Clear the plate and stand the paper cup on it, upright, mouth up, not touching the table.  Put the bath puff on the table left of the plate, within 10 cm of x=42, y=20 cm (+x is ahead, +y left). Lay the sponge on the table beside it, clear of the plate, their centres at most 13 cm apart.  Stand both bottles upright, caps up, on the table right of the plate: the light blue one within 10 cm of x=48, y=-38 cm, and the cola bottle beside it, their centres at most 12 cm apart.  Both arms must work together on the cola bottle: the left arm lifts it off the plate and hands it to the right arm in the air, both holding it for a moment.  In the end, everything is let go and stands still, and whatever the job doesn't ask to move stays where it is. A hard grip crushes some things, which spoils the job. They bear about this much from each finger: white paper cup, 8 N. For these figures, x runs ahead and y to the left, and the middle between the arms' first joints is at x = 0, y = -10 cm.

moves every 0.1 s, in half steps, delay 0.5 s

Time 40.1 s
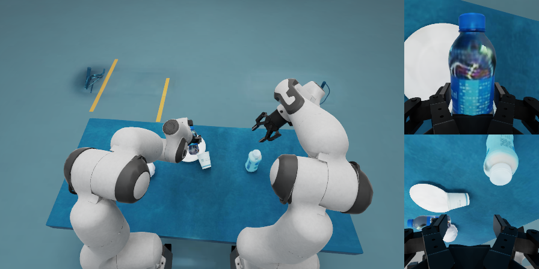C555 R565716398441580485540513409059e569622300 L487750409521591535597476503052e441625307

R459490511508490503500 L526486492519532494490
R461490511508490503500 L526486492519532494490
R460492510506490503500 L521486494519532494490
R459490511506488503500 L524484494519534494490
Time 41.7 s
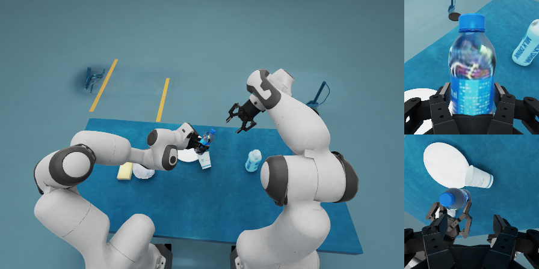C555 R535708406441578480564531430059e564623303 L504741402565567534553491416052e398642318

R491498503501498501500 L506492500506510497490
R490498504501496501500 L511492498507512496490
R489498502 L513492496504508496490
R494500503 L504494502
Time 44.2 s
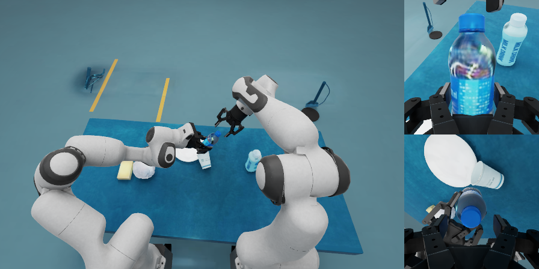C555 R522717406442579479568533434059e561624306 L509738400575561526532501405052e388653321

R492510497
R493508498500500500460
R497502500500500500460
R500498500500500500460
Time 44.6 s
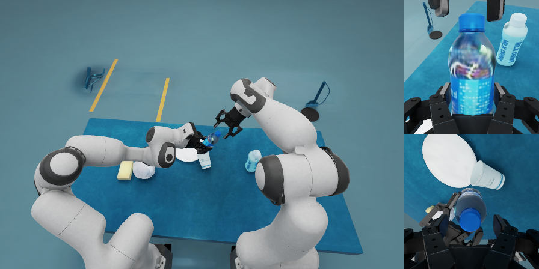C555 R520719405442579479568533434059e561624306 L509738400575561526532501405052e388653321

R500498500500500500465
R500500497500500500474
R500500497500500500483
R499500499499500501485
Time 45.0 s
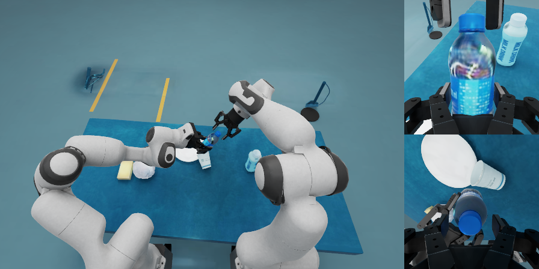C555 R519721404442579479568533434052e560624306 L509738400575561526532501405052e388653321

R499500499499500501486
R499500499500500500486
hold
hold
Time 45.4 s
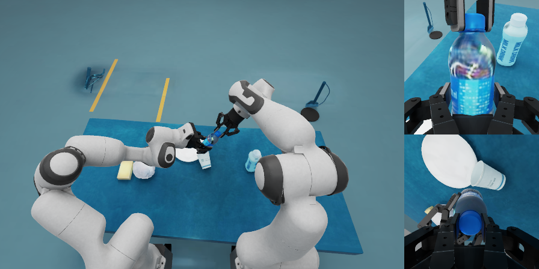C555 R519721405442579479568533434027e560624306 L509738400575561526532501405052e388653321

hold
hold
hold
L500500500500500500533
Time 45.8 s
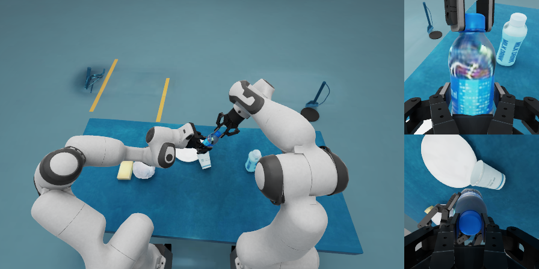C555 R519721404442578479568533434027e560624306 L509738400575561526532501405052e388653321

L500500500500500500533
L500500500500500500532
R504496504 L499504499499500501522
R504496504 L499506499499500501513
hold
R518480505 L478486494
R535462511500500497490 L458466487
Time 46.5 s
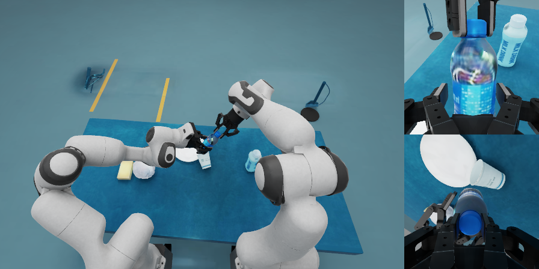C555 R519721404442579479568533434027e560624306 L509737401575561526532501405068e388653321

R560472512506500486490 L438460481500510503500
R570498508511500474490 L439468478500520503500
R548518502509500478490 L464478490500518500500
R542526502512500478490 L484496501501524501500
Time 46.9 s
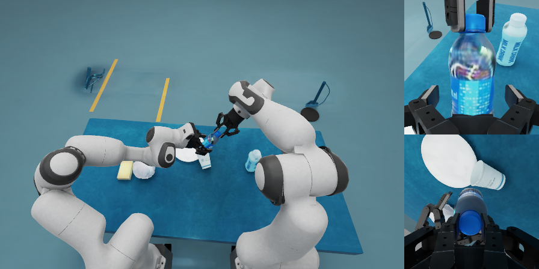C555 R520720404442579479568533434027e561624306 L509737400575561526532501405085e386653320

R554532502515500472490 L500514503501534504500
R543526499512500478490 L500510508500524503500
R535528497509500478490 L494516514501524501500
R547534503512500472490 L500524503504532504500
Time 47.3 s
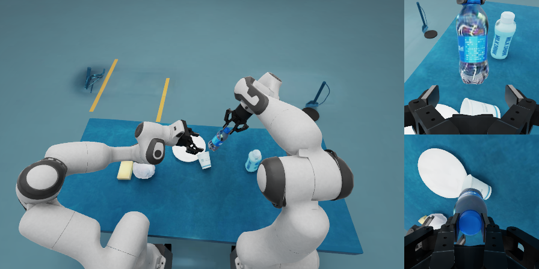C555 R530716407450585483571529435027e561623303 L499731398575562522527501404085e378653310

R541530503512500478490 L504516507499524501500
R536532494511500482490 L502518517501522501500
R545534502514500474490 L500522506504530504500
R541532503512500475490 L498518507500524503500
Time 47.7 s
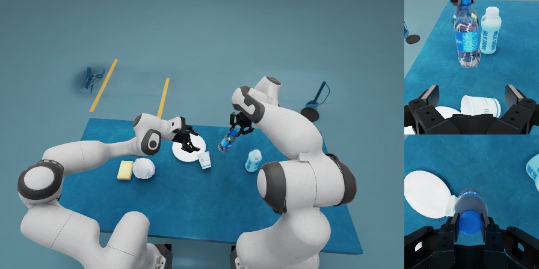C555 R540722407466593490575521438027e560621299 L496732398577563507507503400085e374662312

R531542498509500481490 L502518514500522503500
R537544504511500479490 L503522506503528503500
R538546503511500479490 L501518510501526504500
R517548501506498489490 L502520517500528503500
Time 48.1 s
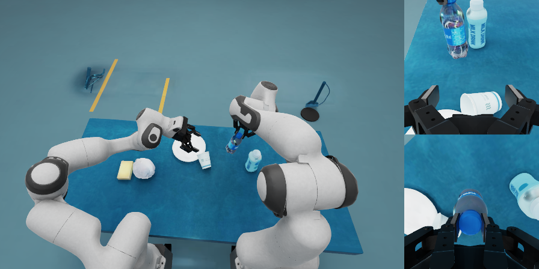C555 R547727407478598496578515439027e560621298 L497736399576564496491504401085e374666317

R504540504 L500526511501534504500
R504532504 L498530515501540504500
R504524502 L502530520503540506500
R500506503 L502530517501538507500
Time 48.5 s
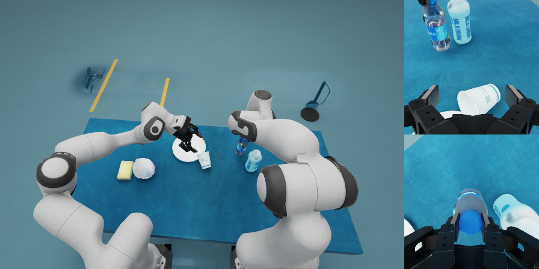C555 R557737407498600505579505440027e560621298 L497740400572567480469505405085e379670324

R499504501 L501530518503538506500
R499506501 L498530515501540504500
R499504501 L497532517500538506500
L499530517500538506500
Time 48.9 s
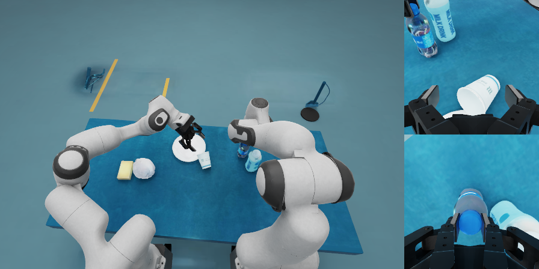C555 R558745407500600506580503440027e560622301 L497746403563569464446505416085e386675333

L499526517501534504500
L498518513501524504500
L497516511503518503500
L494514508501518501500
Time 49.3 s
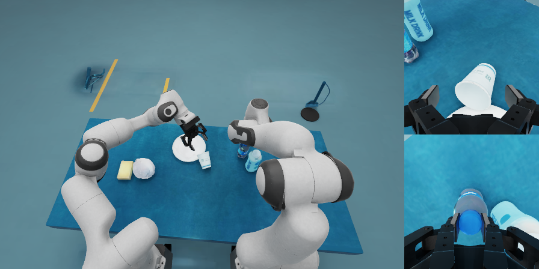C555 R558746407500600506580504440027e560622302 L498751405550571451427504432085e398678342

L497516508500518503500
L500516508500516503500
L498514510500516503500
L494512508500518503500
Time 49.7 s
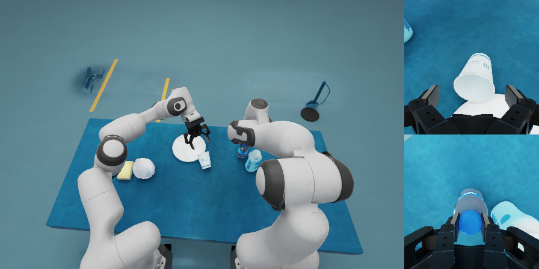C555 R558746407501600507580504440027e560622302 L498756407534574441412502452085e413682349

L496510507500510503500
L500506503
L496502501
L493500501
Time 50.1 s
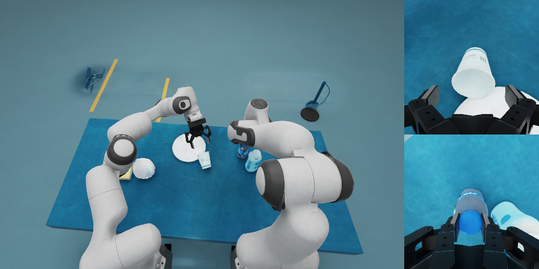C555 R558746407501600507580504440027e560622302 L498759408525574438407501463085e420684351

hold
hold
hold
hold
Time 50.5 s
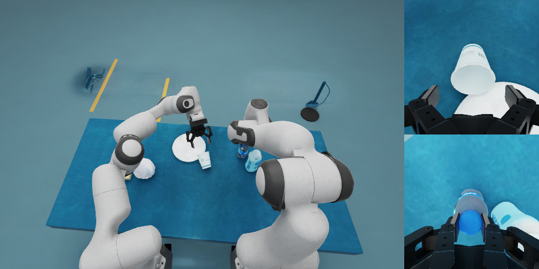C555 R558746407501600507580504440027e560622302 L498760409521575437405500469085e426686352

R501502499500500500540 L505518485
R501502499500500500540 L511536468503502500500
R501502499500500500540 L516554455
R500500500500500500540 L513556452
R500496500500500500540 L508542465
R500498500500500500532 L508534471
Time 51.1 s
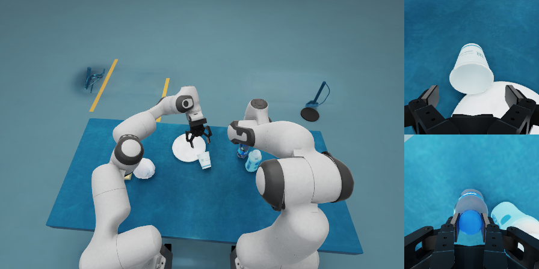C555 R558746407501600507580504440028e560622302 L498761409521575437405500469085e424686352

R500498500500500500524 L508530476
R500478500500500500515 L505522485
R500456500500500500507 L502510496
R501432499 L498498504
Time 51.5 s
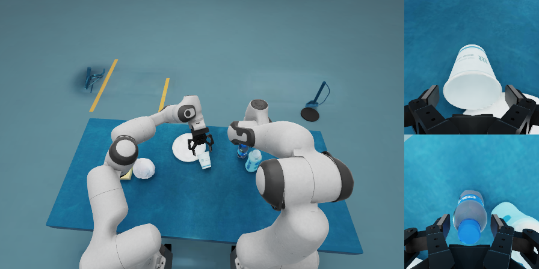C555 R558746407501600507580504440057e560622302 L501771401520575437405500470085e419686351

R502430496
R501444499
R513460499
R521470499
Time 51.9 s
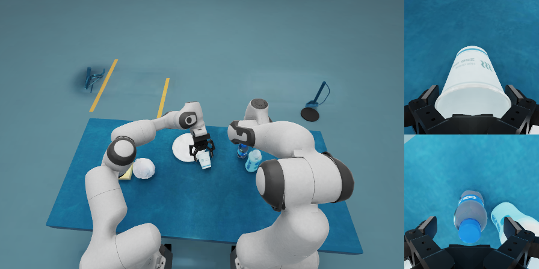C555 R558745407501600507580504440085e560622301 L502776396520575437405500470085e417687351

R526474498
R517476498
R510482499
R511488500
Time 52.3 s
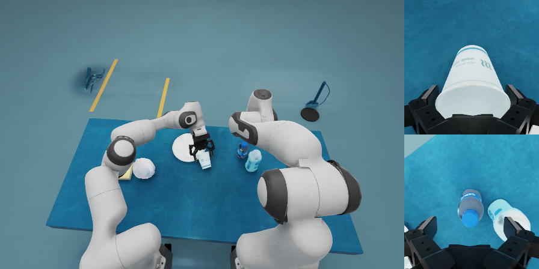C555 R559731407501600508580504440085e559620294 L502776397520575437405500470085e417687351

R511490500
R510490499
R509490497
R510490499
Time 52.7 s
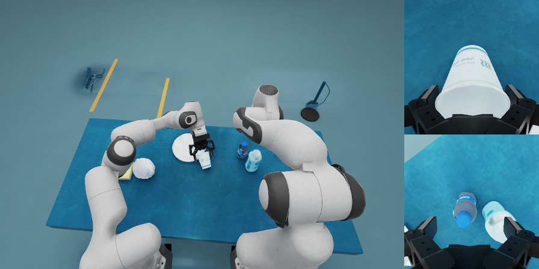C555 R563725407501600507580504440085e560619291 L502776397520575437405500470085e417687351

R508494500
R503496500
hold
hold
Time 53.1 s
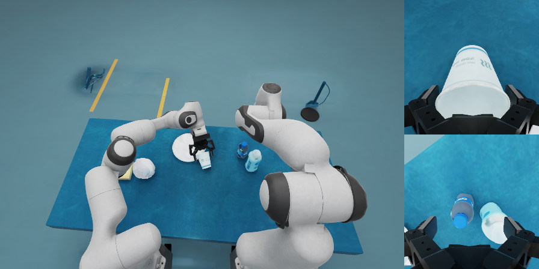C555 R566723407501600507580503440085e560619290 L502776397520575437405500470085e417687351

hold
L500500500500500500486
L500500500500500500486
L500500500500500500490
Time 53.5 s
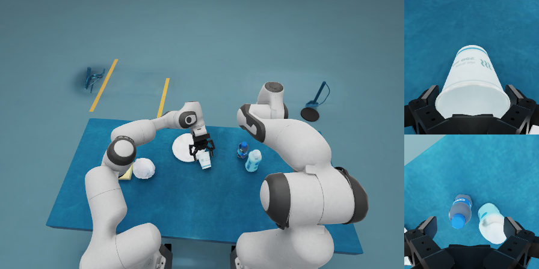C555 R567722407501600507580503440085e560618290 L502776397520575437405500470085e417687351

hold
hold
hold
hold
hold
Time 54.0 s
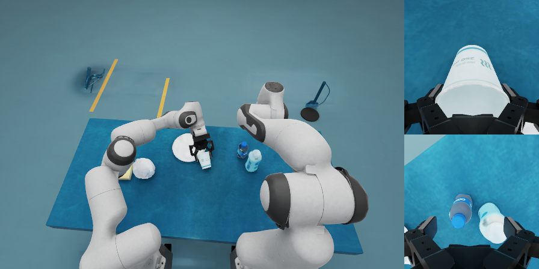C555 R567722407501600507580504440085e560618290 L502776397520575437405500470071e417687351

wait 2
L500484500
L500466500
L499444499
L497436497
L497450497
L500464497
L500484497
L500492497
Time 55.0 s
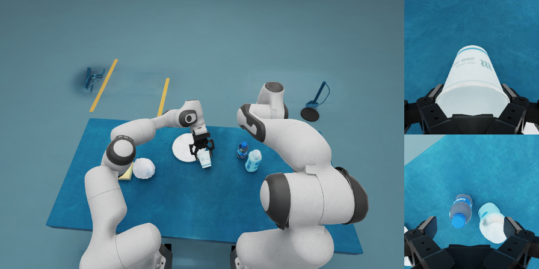C555 R567722407501600507580504440085e560618290 L502771397520576438405500470071e417685350

hold
hold
hold
hold
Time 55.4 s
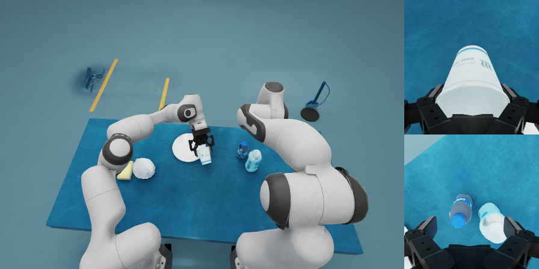C555 R567722407501600507580504440085e560618290 L502762397520576438405500470071e417680349

hold
hold
hold
L493500507507498504500
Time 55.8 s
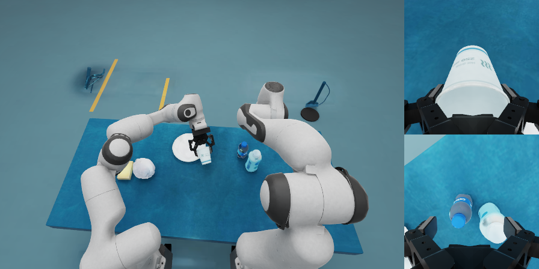C555 R567722407501600507580504440085e560618290 L502762397520575437405500470071e416679349

L487500515515496508500
L477500522528494512500
L474500525532494514500
L471500524535494517500
L472500526535492517500
L474500527536492515500
L472502526536494515500
L471502527535494517500
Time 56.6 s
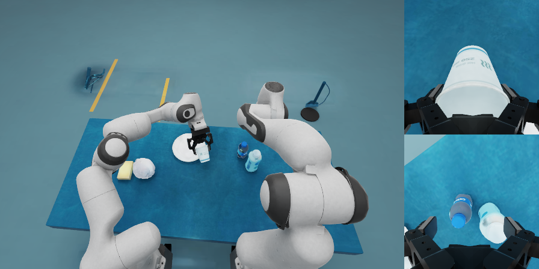C555 R567722407501600507580504440085e560618290 L499762401517584449406499466071e414673346

L473500530535494517500
L473498530535494517500
L472500529536492515500
L472500529536492515500
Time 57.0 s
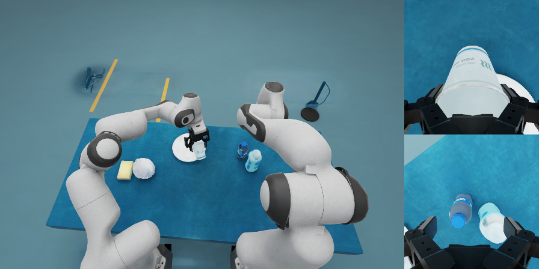C555 R567722407501600507580504440085e560618290 L493761406509596472408497461071e411662341

L473500530536494515500
L475500532535494517500
L476504530535494517500
L478512529532494514500
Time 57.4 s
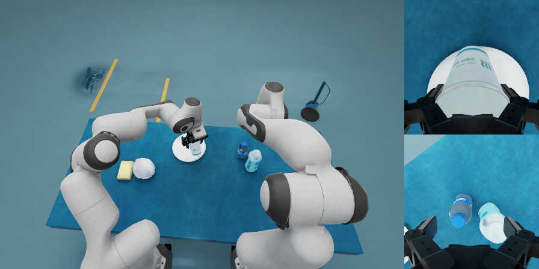C555 R567722407501600507580504440085e560618290 L488761412499600494410496456071e412653336

L482518525528494512500
L488518519521496508500
L495516513513500505500
L500512506
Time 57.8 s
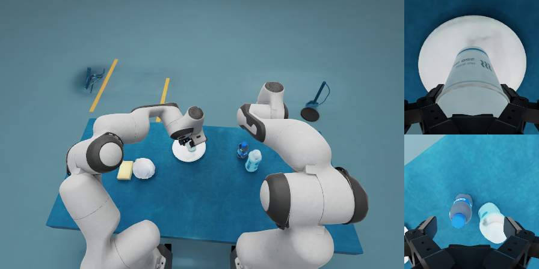C555 R567722407501600507580504440085e560618290 L481761419486597521413498450071e417645331

L498514504
L504514504
L504516507503500500500
L504514507
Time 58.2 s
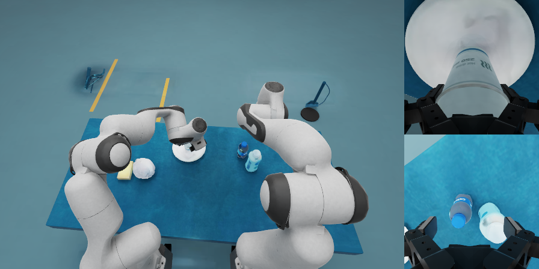C555 R567722407501600507580504440085e560618290 L477764422478591536415500447071e422643331

L504512507
L504504504
L503500506
L503500506
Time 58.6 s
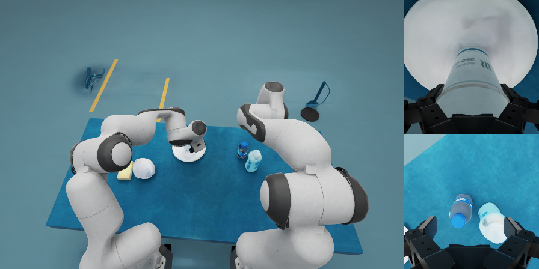C555 R567722407501600507580504440085e560618290 L477767422477590537415501447071e422644332

L503500506
L504500504
L503500503
hold
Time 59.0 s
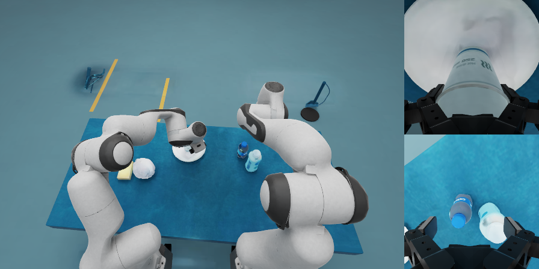C555 R567722407501600507580504440085e560618290 L477769423477590537415501447071e422645333

hold
hold
hold
hold
L501500499501500501515
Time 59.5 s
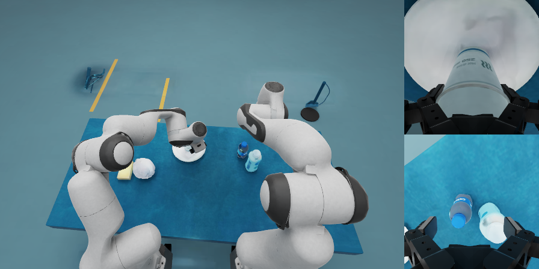C555 R567722407501600507580504440085e560618290 L477769423478590538415501447071e422645333

L501500499501500501515
L500500500501498501510
hold
hold
hold
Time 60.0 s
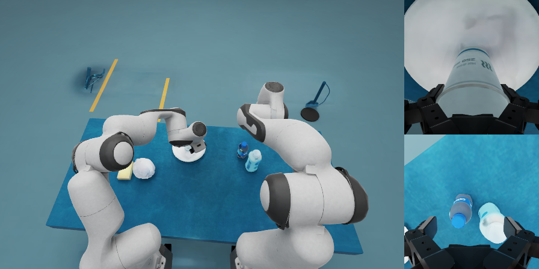C555 R567722407501600507580504440085e560618290 L477769423477590538415501447071e422645333

L506478489
L512458481
L517426468
L518412461
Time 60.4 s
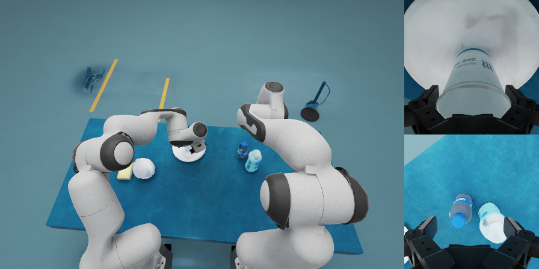C555 R567722407501600507580504440085e560618290 L477769423477589538416501446085e423646333

L511410468
L506412478
L500432492
L497450494
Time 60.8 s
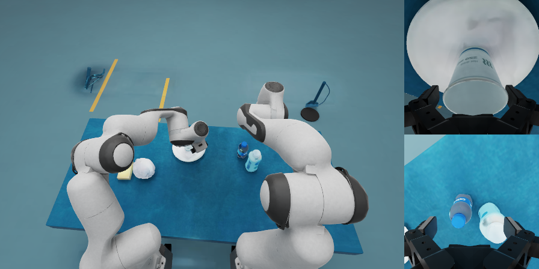C555 R567722407501600507580504440085e560618290 L479763421477589539415501447085e424642329

L497480494
L499496496
L497502497
L499502499
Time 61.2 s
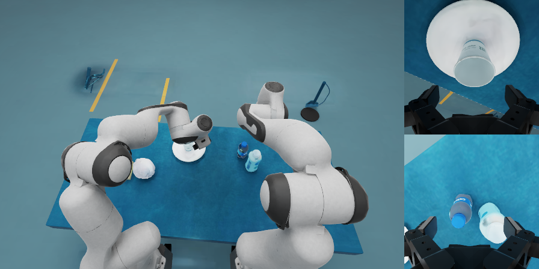C555 R567722407501600507580504440085e560618290 L482745417477589539415501447085e427631318

hold
hold
hold
hold
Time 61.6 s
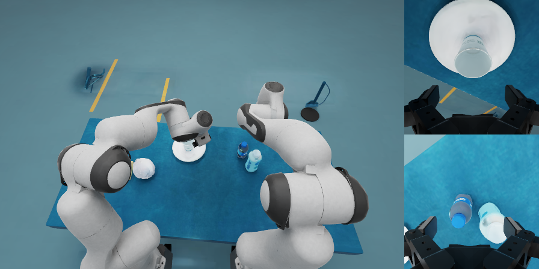C555 R567722407501600507580504440085e560618290 L482740416477589539415501447085e428629314

hold
hold
hold
hold
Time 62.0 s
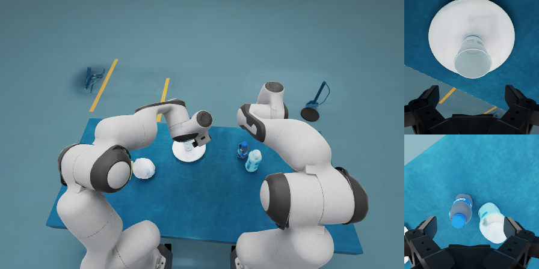C555 R567722407501600507580504440085e560618290 L482740416477589539416501446085e428629314

hold
hold
hold
hold
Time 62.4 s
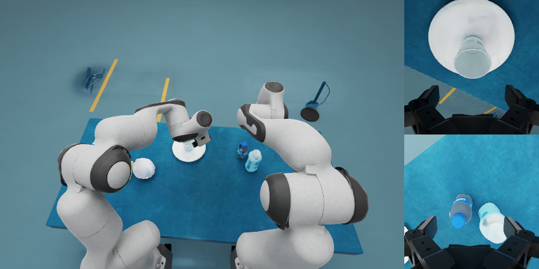C555 R567722407501600507580504440085e560618290 L482740416477589539416501446085e428629314

hold
hold
hold
hold
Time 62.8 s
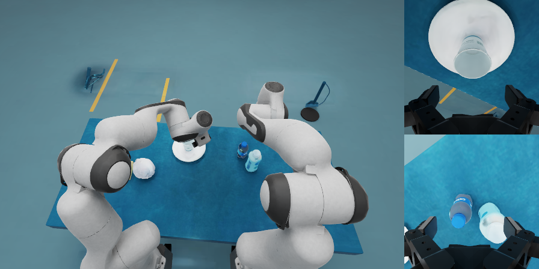C555 R567722407501600507580504440085e560618290 L482740416477589539416501446085e428629314

done
